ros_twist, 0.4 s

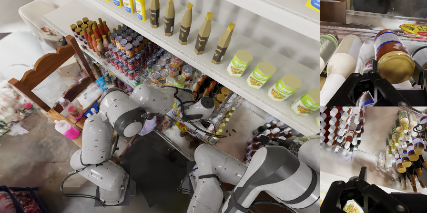R 38 -431 664, 42 -22 -88, 38 93 -5, 89. L 303 -265 226, 9 -7 -99, 61 79 0, 57. Camera -127 13 1275, 48 -3 -88, -4 -100 1

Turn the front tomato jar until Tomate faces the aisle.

right_twist: {linear: {x: 0.000, y: 0.000, z: 0.000}, angular: {x: 0.00, y: 0.00, z: 0.00}}
right_gripper: {position: 0.089}
left_twist: {linear: {x: 0.000, y: -0.003, z: -0.011}, angular: {x: 0.01, y: 0.00, z: 0.00}}
left_gripper: {position: 0.071}
